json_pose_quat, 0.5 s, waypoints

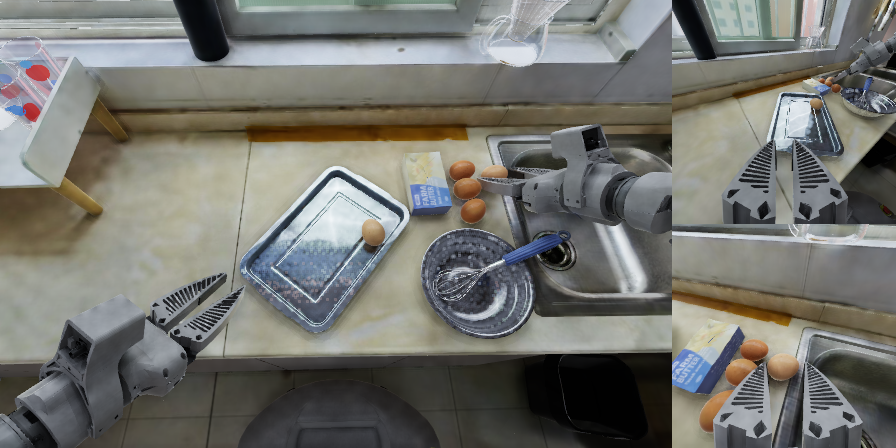R 696 -338 21, 65 20 -73, 30 -96 0, 64. L 459 164 87, 69 -45 -57, -55 -84 0, 29. Base. Camera 322 4 560, 46 -1 -89, -2 -100 0
{"right": {"position": [0.696, -0.338, 0.021], "rotation": [0.055, -0.921, -0.140, -0.361], "gripper": 0.064}, "left": {"position": [0.459, 0.164, 0.087], "rotation": [0.133, 0.849, -0.254, 0.444], "gripper": 0.029}, "base": [0.000, 0.000, 0.000]}

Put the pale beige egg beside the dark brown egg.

{"right": {"position": [0.691, -0.328, 0.068], "rotation": [0.054, -0.921, -0.139, -0.361]}, "left": {"rotation": [0.132, 0.849, -0.254, 0.444], "gripper": 0.030}}
